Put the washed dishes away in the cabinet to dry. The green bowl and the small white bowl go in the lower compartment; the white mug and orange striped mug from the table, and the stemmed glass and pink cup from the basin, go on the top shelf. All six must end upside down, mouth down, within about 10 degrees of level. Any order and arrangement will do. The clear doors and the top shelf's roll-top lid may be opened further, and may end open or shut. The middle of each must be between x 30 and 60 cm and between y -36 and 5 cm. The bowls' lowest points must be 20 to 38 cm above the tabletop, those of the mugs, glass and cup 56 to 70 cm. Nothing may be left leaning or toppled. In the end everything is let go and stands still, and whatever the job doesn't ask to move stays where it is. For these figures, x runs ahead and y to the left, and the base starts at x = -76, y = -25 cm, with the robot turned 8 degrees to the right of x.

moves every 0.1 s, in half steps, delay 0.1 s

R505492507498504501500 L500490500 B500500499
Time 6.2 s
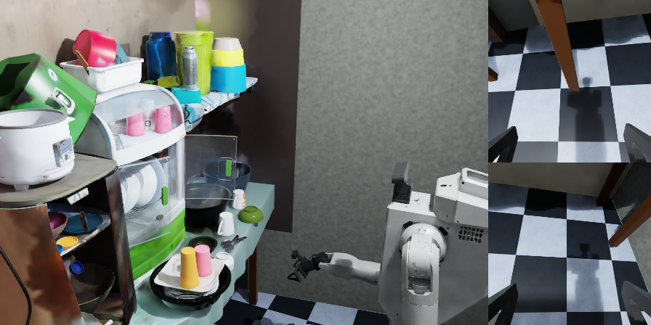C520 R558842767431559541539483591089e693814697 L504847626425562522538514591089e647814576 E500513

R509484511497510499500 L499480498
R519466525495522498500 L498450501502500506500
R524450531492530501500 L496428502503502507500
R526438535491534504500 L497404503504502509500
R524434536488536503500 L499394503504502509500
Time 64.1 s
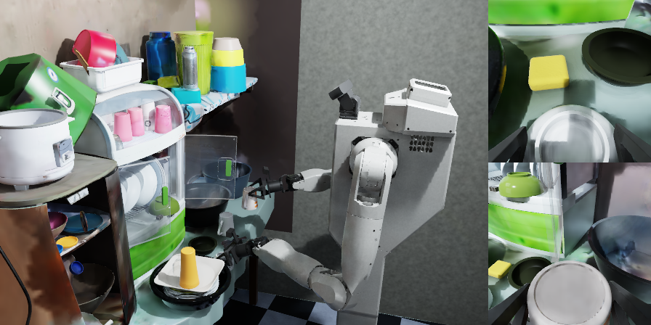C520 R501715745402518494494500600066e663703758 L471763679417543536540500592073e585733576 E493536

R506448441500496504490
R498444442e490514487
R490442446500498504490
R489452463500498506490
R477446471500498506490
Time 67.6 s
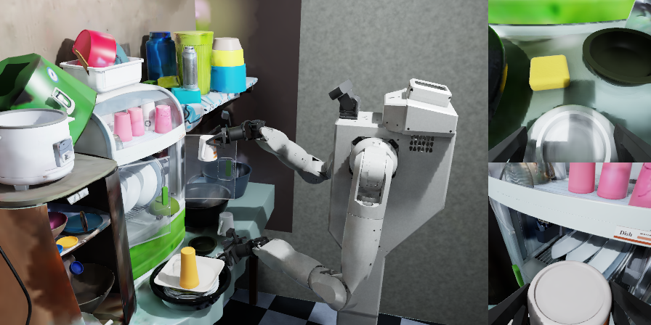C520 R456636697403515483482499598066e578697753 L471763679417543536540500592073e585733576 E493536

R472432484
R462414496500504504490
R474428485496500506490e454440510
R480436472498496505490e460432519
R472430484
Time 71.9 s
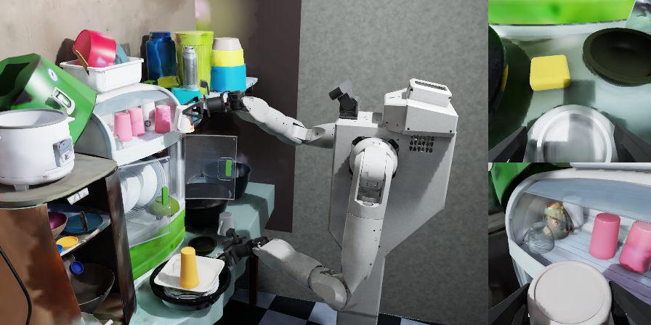C520 R436602682403513479479499598066e552653758 L471763679417543536540500592073e585733576 E493536

R453494491500504500490 L496494506
R435494484 L494492507
R429494475499502498490e460470460 L496494506
R430496477e464470461 L499496503
R430494484
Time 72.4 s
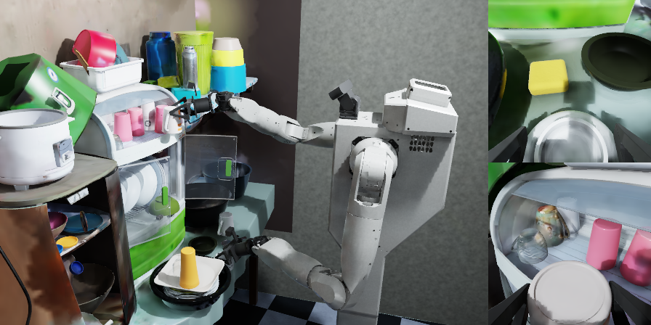C520 R423603681403514482482499598066e546650752 L470762680417542536540500592073e585733576 E493536

R428494484
R427502481
R427504481
R430502482
R432500483
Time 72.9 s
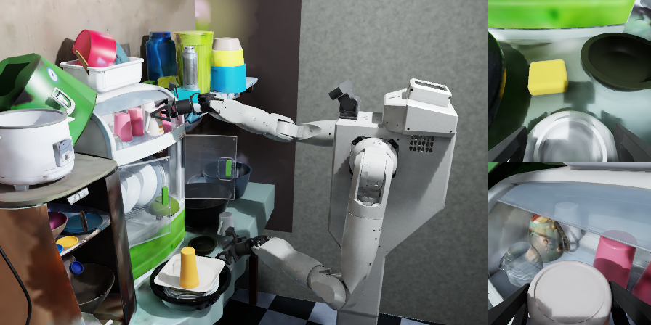C520 R405604678403514482482499598066e539645742 L470762680417542536540500592073e585733576 E493536

R446510484
R456520484e481504460
R466534486e486516467
R467546488
R460544488
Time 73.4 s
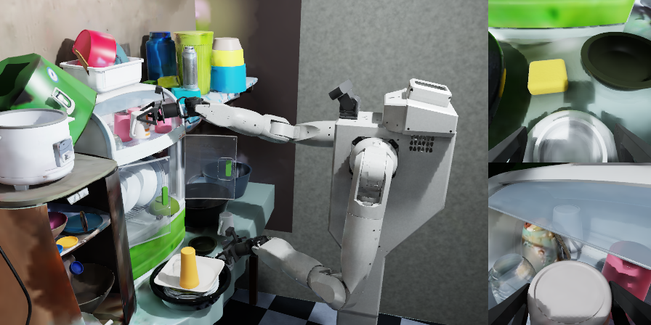C520 R393608675402513482482498598066e533643733 L471762680417542536540500592073e585733576 E493536

R452528490
R449506487
R448492480
R452484479
R457488481
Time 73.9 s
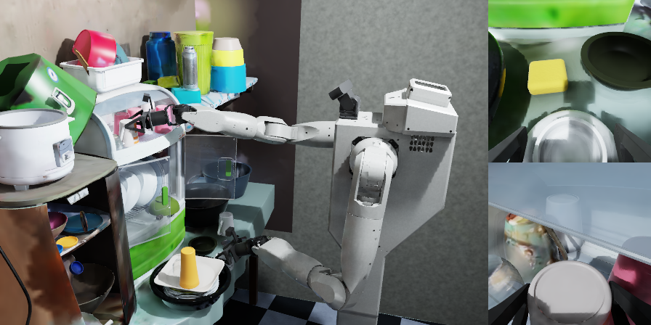C520 R381614675402514483483499598066e530642724 L471762680417542536540500592073e585733576 E493536

R474494485
R478496490
R478498490
R480496498
R486498493
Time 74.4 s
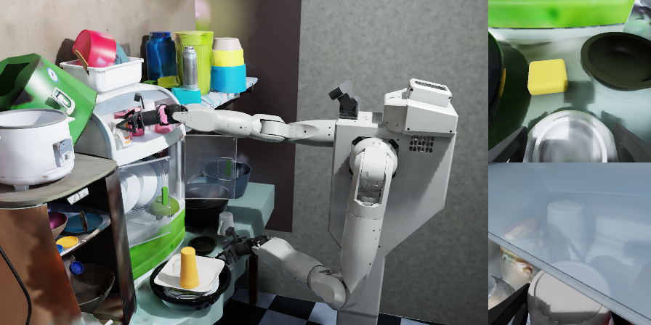C520 R374614673402514483483499598066e526637715 L471762680417542536540500592073e585733576 E493536

R488500488
R489502489
R492506492
R496510495
R498506496
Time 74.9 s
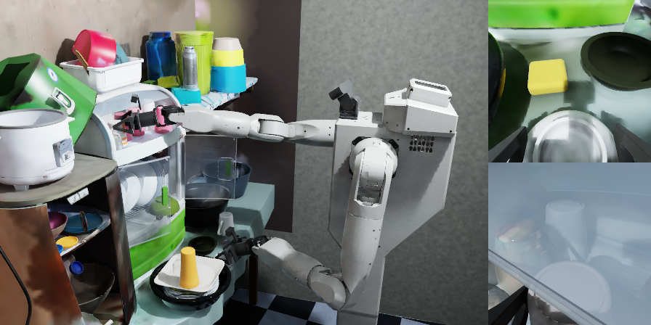C520 R372614672402513483483499598066e526636711 L471762680417542536540500592073e585733576 E493536

R498508496
R498510496
R498508496
R500506496
R500504496
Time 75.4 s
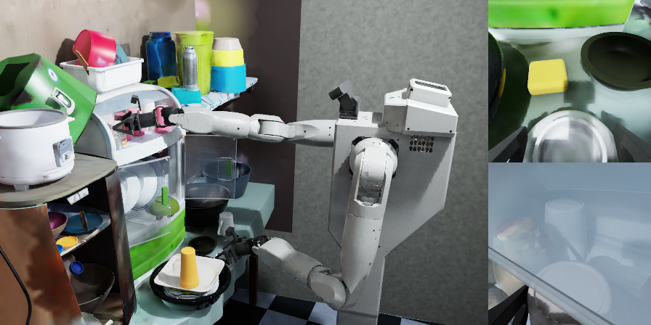C520 R371615672402513483483499598066e526636711 L471762680417542536540500592073e585733576 E493536

R500504496
R500506496
R500504496
R500504496
R501504497
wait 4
R500502500500500500520 L500498500500500500468
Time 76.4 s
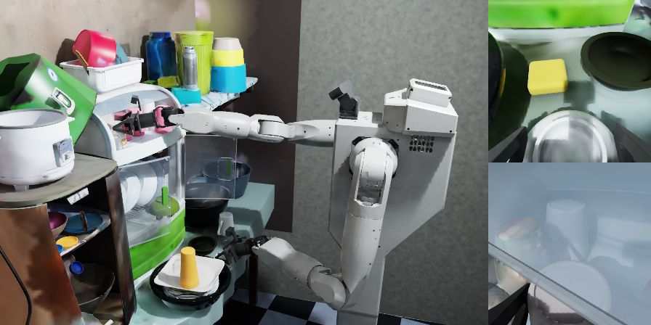C520 R371615672402513483482499598066e526636711 L471762680417542536540500592073e585733576 E493536

R500504500500500500520 L500498500500500500468
R498506501500500500516 L500498500500500500482
R500506504 L500496500500500500486
R510504513 L500496500500500500487
R519504525 L500496500500500500486
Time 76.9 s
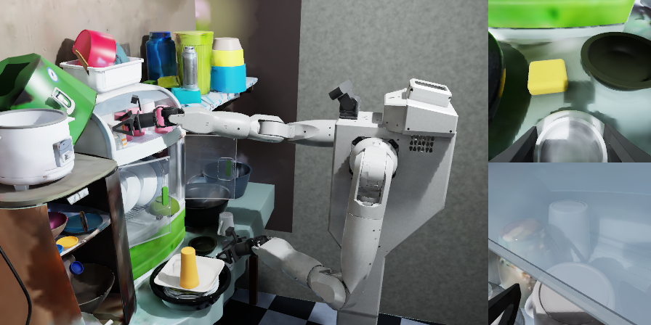C520 R372615670402512482481499598084e526637712 L471762680417542536540500592055e585733576 E493536

R539506531 L498492501
R556506540 L498488501
R568508532 L497474503
R569510525 L497462508
R572510518 L489444520
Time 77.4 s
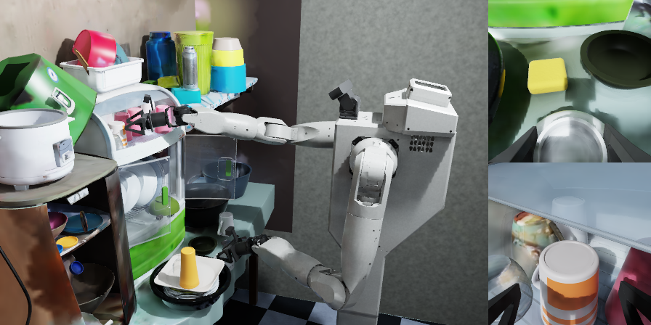C520 R384615673402512482482498598084e531644726 L471761680417544536540501592055e584733577 E493536

R572508518e533548553 L482432529
R570506516e533548547 L476422532503502503490
R569512519 L473420529
R569514519 L468418518503502503490
R565512525 L465416510503502501490
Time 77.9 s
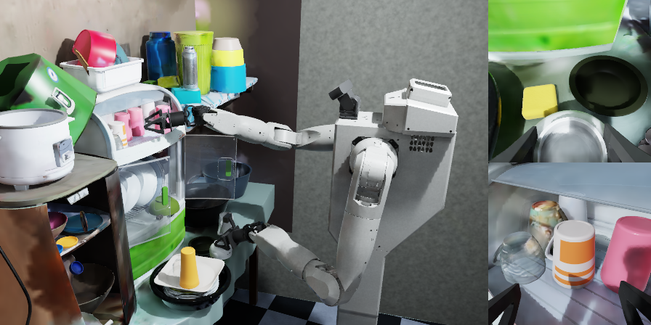C520 R403615674402512481481499598084e538654738 L468748686418544537542501591055e580733581 E493536

R540506524 L474438504
R538508528 L471438503503502503490
R549512534 L471434503503504501490
R542508522e525526524 L477444503
R535518537e530526526 L470430500502502506490
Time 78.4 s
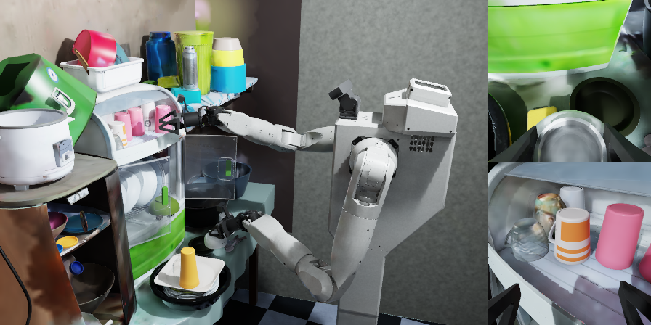C520 R415615678403511481480499598084e545659747 L462736687420545539544500590055e573731584 E493536

R538522545 L467428499
R535516527 L475442502501504502490
R533522538 L469432498
R540520548 L470430500503504503490
R534514534 L477444501
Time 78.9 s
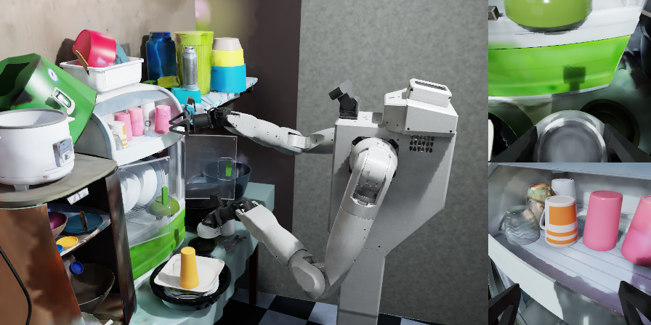C520 R424619685402512481481499598084e552664754 L455723687420545541546501589055e566729586 E493536

R530522542499504498500 L473434498502502504490
R536526546 L471430497501504502490
R531522528 L475440497e456480492
R531528537 L471430497e449476491
R536528546 L468428496502502504490
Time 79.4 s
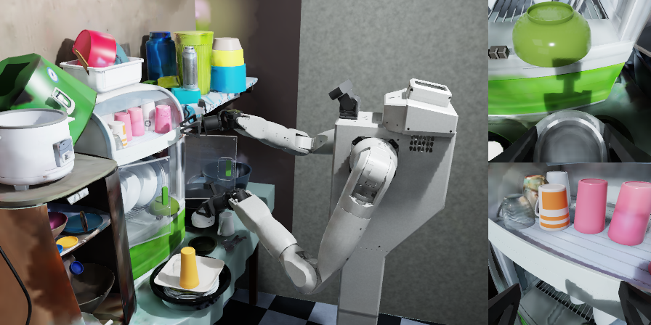C520 R433624693402512482482499598084e562668762 L450711688422544544549500587055e558726587 E493536

R532520530 L474442496
R529532538501504497500 L470436495502502504490
R535536542 L472436501e448468494
R547542541 L469434504e440462490
R547550550 L462428496500500506490
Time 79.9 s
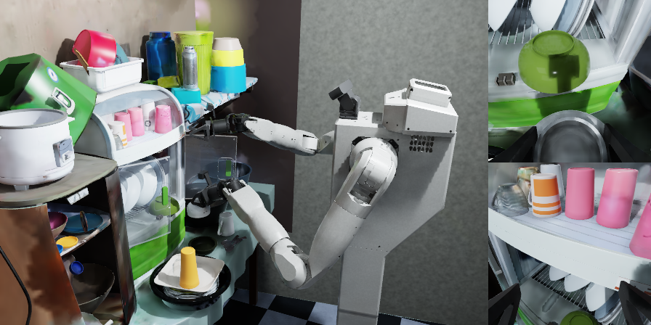C520 R442629699402512482482499598084e572671768 L445699689424545547552499586055e548721587 E493536

R545552551 L463442494
R544552544501504497500 L471456499
R544556534e565520521 L480468504500502500490e457468485
R543558530e563522517 L483470505e455464475
R541566526 L482470499
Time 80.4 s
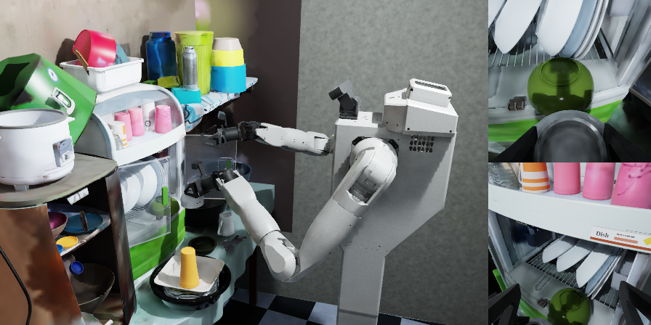C520 R453641709402512484483499599084e588674776 L439690690424545547553500585055e538715587 E493536

R542570524500502496500 L478472488502496506490
R543566525 L489486494e477478477
R542562524 L494492496e474476470
R542564522501504497500 L492490492
R541566520 L485482485
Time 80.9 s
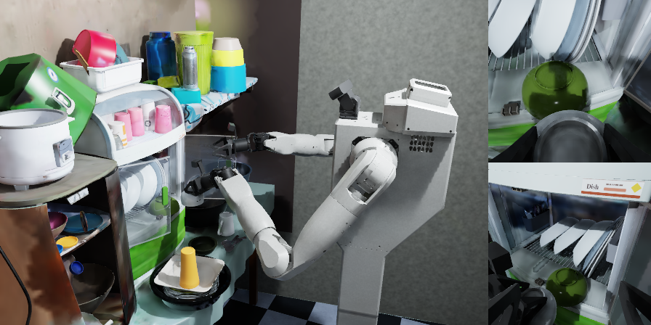C520 R463655713402513484484500599084e602677780 L438689691424544548554500584055e532710582 E493536

R541566520 L491486493
R539566521e560508508 L497490497e480478478
R539566521e559506506 L497490497e476474473
R542572517 L492490492
R543570515500502496500 L492488490
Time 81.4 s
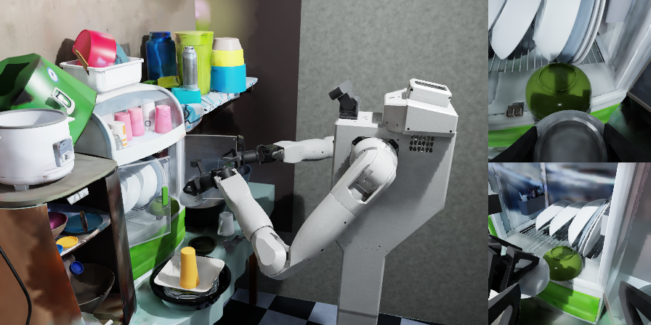C520 R472670716402513486485500599084e616678783 L437688690423543547553500585055e529707579 E493536

R542566522 L503500503
R539564521 L508504508e481478480
R539566521 L503500503e478476479
R539568521 L494490492
R539566521501504497500e544496501 L489488489
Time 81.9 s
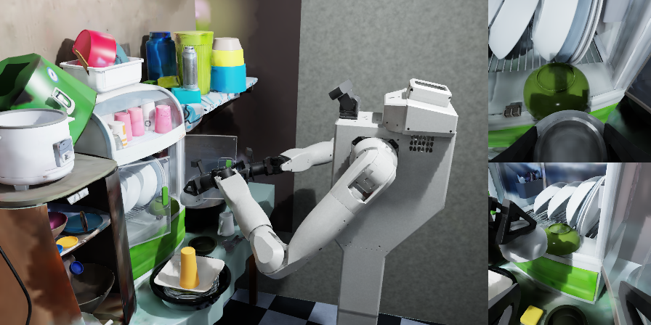C520 R482685720402514486486500599084e627677785 L437688690424543548553500585055e527705576 E493536

R538568523e543496499 L504500505
R538574523 L508506510e486482486
R535566527 L504502505e485480485
R531568537 L496494495
R529568538 L491490489
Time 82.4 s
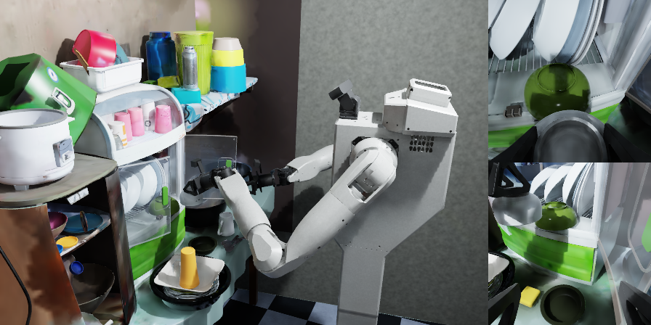C520 R490700724402514487487500599084e636676785 L437688690424543548553500585055e525703575 E493536

R525568535
R519566540501504497500 L507504506
R511564547 L504500505e487484490
R507560549 Le486482488
R506562552 L493492494
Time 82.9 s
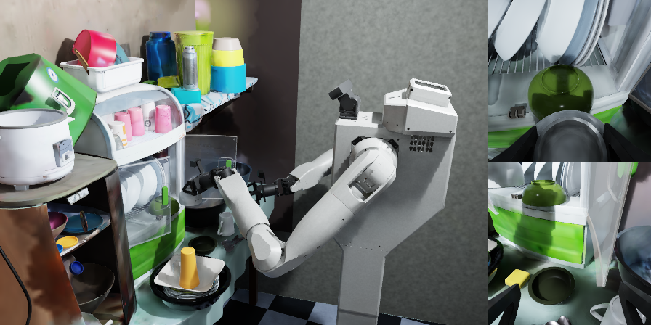C520 R494716732402515488488501599084e641675785 L437688690423543547553500585055e525702574 E493536

R505562552 L494492496
R504560550501504497500e511516489
R501560549e510520487 L504504505
R503564544
R503564544 Le492486490
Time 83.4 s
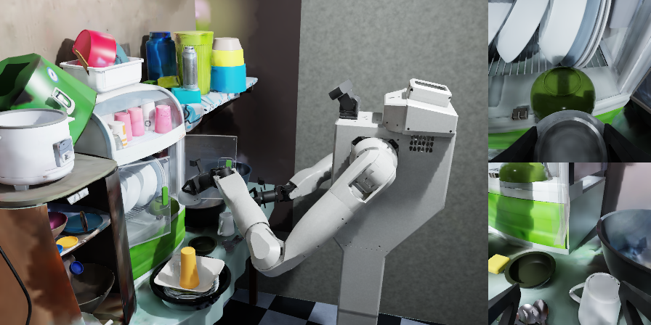C520 R495731745402516489489500599084e642678783 L437687690423543547552500585055e523701573 E493536

R497560551 Le490486491
R493558551 L496494495
R494552542 L498498496
R494540533
R493532529 L503504501
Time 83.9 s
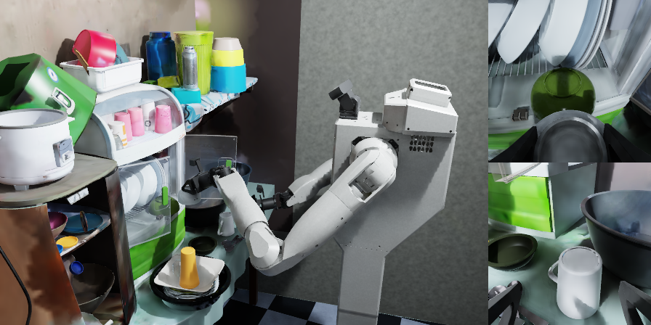C520 R494744755402516490489500599084e641683781 L436686689423543547552500585055e522699572 E493536

R494520518
R494516516
R492514516
R490510513 Le492488492
R492510512 Le491488493
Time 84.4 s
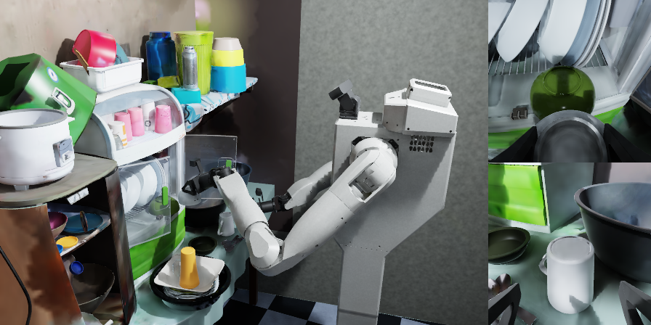C520 R493749758402516490489500599084e640686779 L436687690423543547552500585055e522699572 E493536

R493508509 L497492499
R493508509 L497492499
R490508508
R488506507
R489504505502502499500
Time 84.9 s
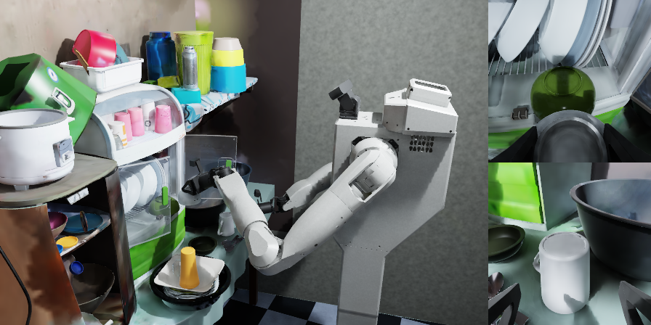C520 R491752760402516490490500599084e638688778 L436687689423543547552500585055e522698571 E493536

R492504506
R495502504e501508493
R498502505e504506494
hold
R505504502
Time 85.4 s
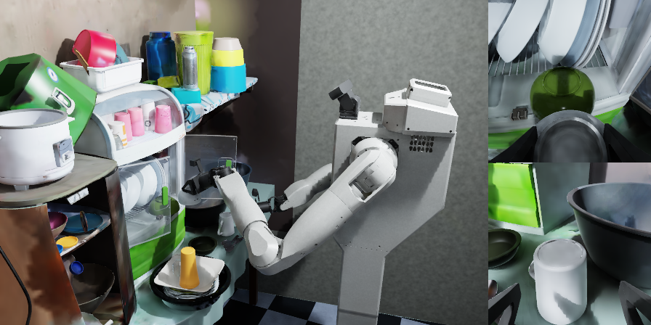C520 R488751761402515491490499600084e637690777 L436687690423543547552500585055e521698571 E493536

R505504502
R503504503
hold
hold
hold
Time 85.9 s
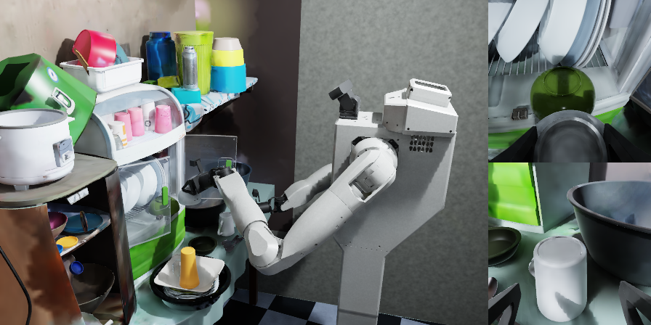C520 R489751761402516491490499600084e637690777 L436687690423543547552500585055e521698571 E493536

hold
R497498497500500500505 L491500504
R491500495500500500505 L482500508
R480504489 L460500519
R470508480 L446496527
R463504479 L440494534
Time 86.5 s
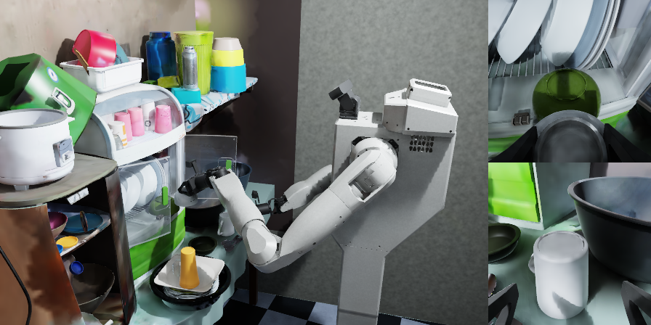C520 R488754760402517491490499600088e636691776 L431689690423544546552500586055e520696573 E493536

R460498482 L438492534
R464496491 L438492534
R467498494 L438494534
R470498495 L447494533
R472498496 L451494529
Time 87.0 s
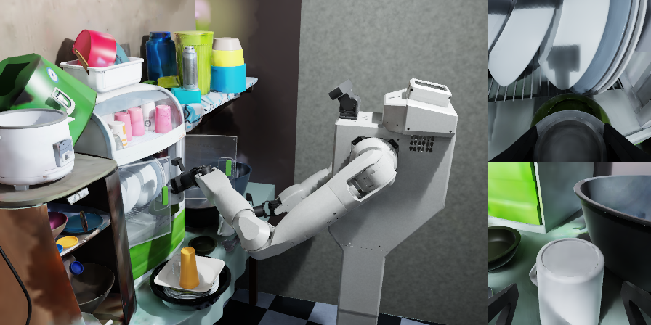C520 R480755757402517491490499600088e631696772 L415689697423543546552500586055e514690582 E493536

R481496497 L474492520
R484496498 L479492517
R484496498 L477498518
R486496497 L480500515
R485494495 L488502514
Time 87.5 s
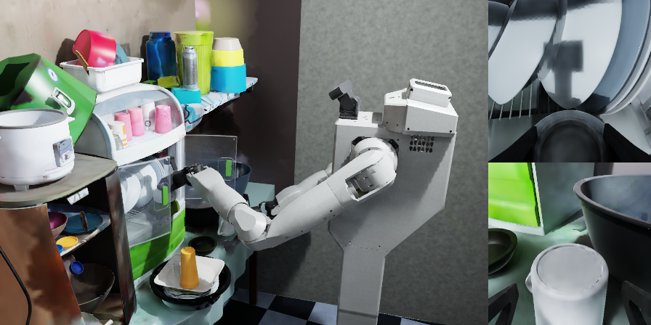C520 R477756756402517491491499600088e627698770 L407690701423543546551500586055e511686589 E493536

R486496497 L490504513
R488496498 L494506511
R488494498 L497508508
R488496498 L500510506
R490496498 L502510506
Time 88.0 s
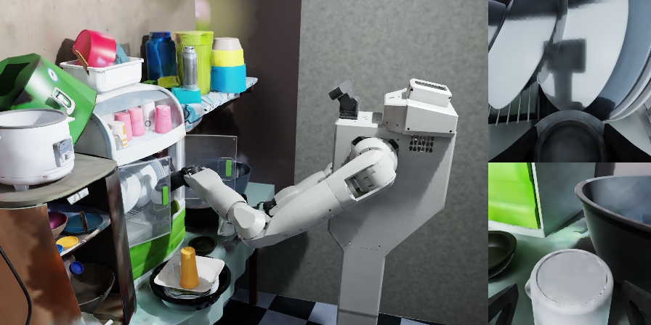C520 R475756756402517491490499600088e626699769 L405692702422543546551500586056e511686591 E493536

R490496496 L502510506
R490496496 L502514506
R490496498 L504514505
R491496499 L504512505
R493494499 L504510505
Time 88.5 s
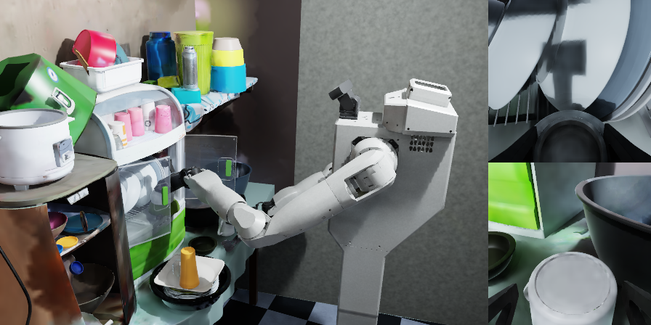C520 R473756756402517491490499600088e624700769 L405692702422542547551500586055e511686591 E493536

R496494500 L503506503
R497494499 L503506503
R497496499 L504506505
R497496499 L503506503
R497494499 L503504501
R497496499 L502504499
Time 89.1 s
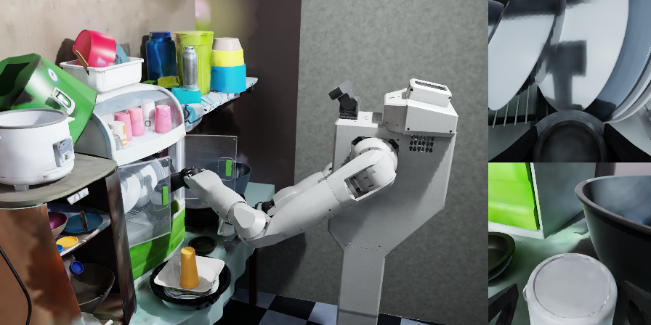C520 R472756756402517491490499600088e624700769 L405693703422542547551500586055e511686591 E493536

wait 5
R500498500499500498466 L503500501499500498516
R500498500499500498466 L500500500499500498516
R500496500498500501479 L501498502500500500513
R502496499500500500486 L498492501
R502496499500500500486 L509486496
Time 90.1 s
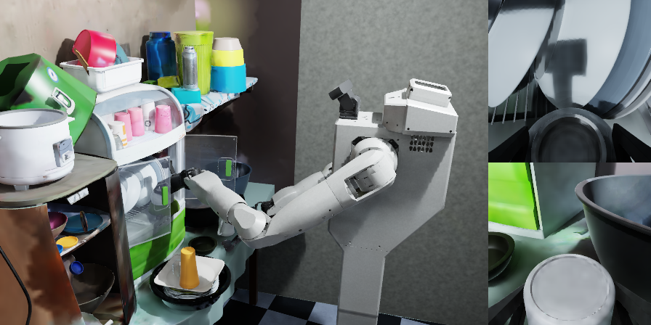C520 R472756756402517491490499600070e624700769 L405694703422543547552500586070e512687591 E493536

R501496502500500500486 L518484490
R501486497 L536478478
R501474497 L546476464
R504450488 L551480455
R505430485 L552486454
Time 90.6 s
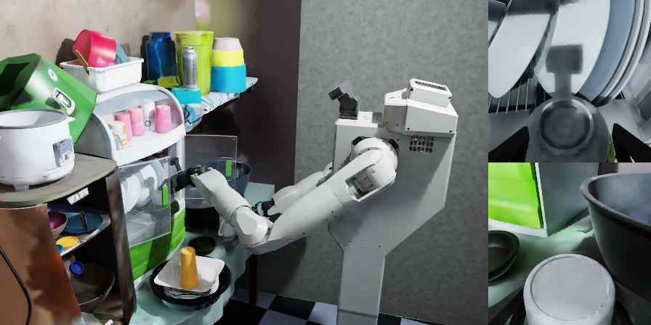C520 R474756753403520490490500599070e625699770 L414689699422542547552500586070e514690584 E493536

R512424476 L553502452
R517434469 L550512449501498502500
R526456452 L548518443
R530466442499498503490 L547518441501498502500
R529470436 L546512439501496502500e541530442
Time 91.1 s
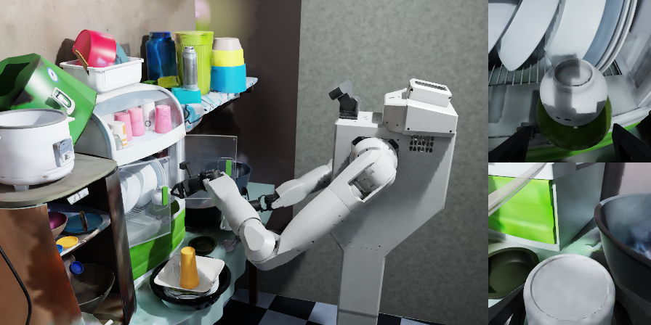C520 R477743746402518491490500600070e629695773 L426691689422541547552501586070e520696572 E493536

R527468435e524504494 L544510438502496504500e541530444
R525466435e520506492 L544514440
R521462437500498506490 L544518440501498502500
R518462438 L539514434502496504500
R512458445 L538510434502496504500
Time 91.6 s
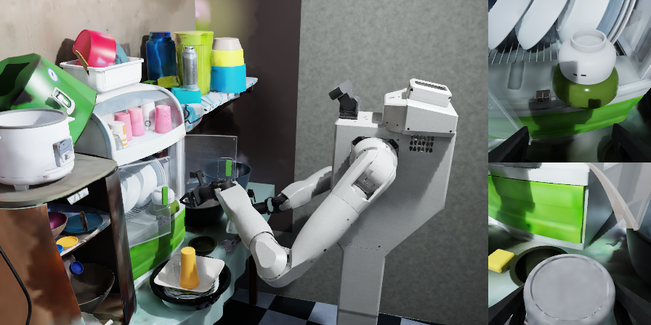C520 R485739728402519488488500599070e634695773 L439694674420538546550500587070e530702556 E493536

R496438460 L537510437502496504500e549518447
R486420467 L534510436502496504500e553520450
R484432483498498505490 L526512459
R476426490499498507490 L525514472
R475424491e487500499 L518506464501498502500
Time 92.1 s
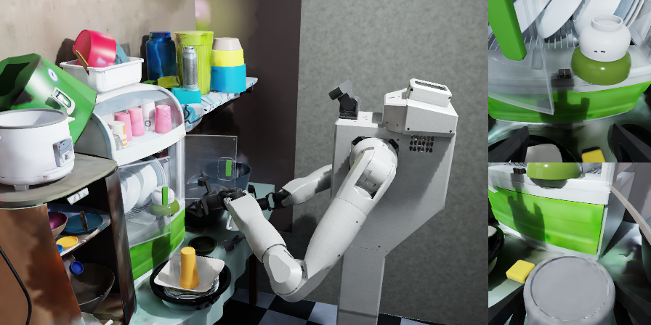C520 R484728720403519487487500599070e633695773 L446698662418537544547501588070e539705545 E493536

R474412485e482500499 L519498457e534504466
R480428489499500507490 L511498465e529506477
R482434482 L518508471501498502500
R479428485 L524510470
R472408484500498506490 L524504458501498502500
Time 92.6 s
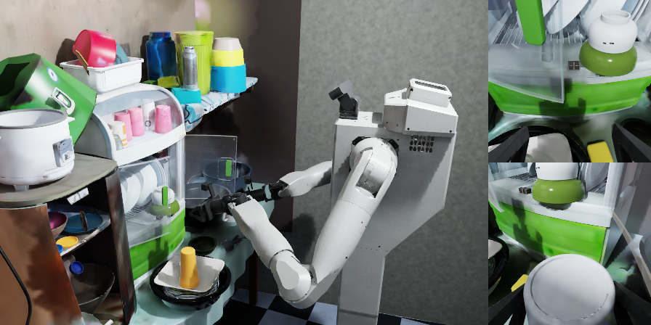C520 R480716717403520487486500599070e629694773 L451698655417535544547500589070e545706539 E493536

R476418488499498509490 L511500465
R478424490499500507490 L512498467499498503500e528502480
R479426487 L518498464502498504500e535504475
R475410482500498504490 L525504461
R478418488499498509490e475504493 L522512476
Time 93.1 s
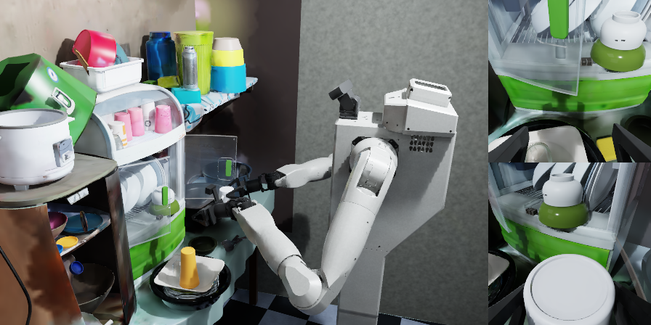C520 R475702714403519485485500599070e624694774 L453698646415532542544500590070e551706532 E493536

R479420491499500509490e475506491 L517504469499498503500
R480426484 L518496464
R479418476499496503490 L520496459502498504500e536492468
R480422484499498507490 L515504468e532498478
R480416493499500509490 L518506471
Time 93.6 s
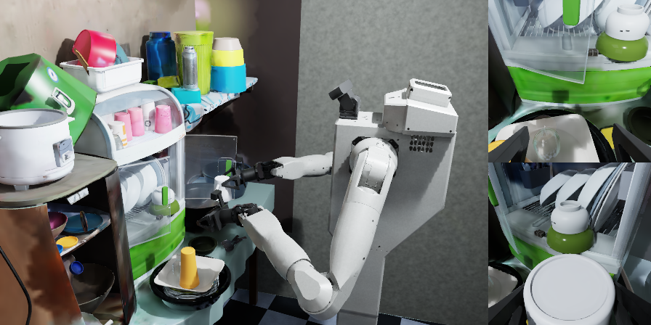C520 R471687711403518484483500599070e617695772 L457699638414531541543501590070e558704524 E493536

R480422489 L524506470500500500500
R477412481 L522496460502498504500
R481420486499498507490e462504486 L514502466
R482420488499498507490e461504484 L517504469e529490475
R481424486 L520498466501498502500e533486471
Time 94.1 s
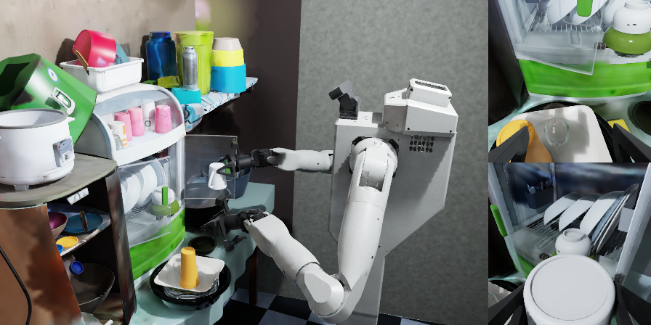C520 R466671708403517483483500598070e607694770 L462701630414530540542500591070e565701516 E493536

R478414479 L525502461
R482420488499500509490 L520506474
R481418491499500509490 L516502470
R480422489 L518496464501498502500
R476412488500500504490 L522496460e532470463
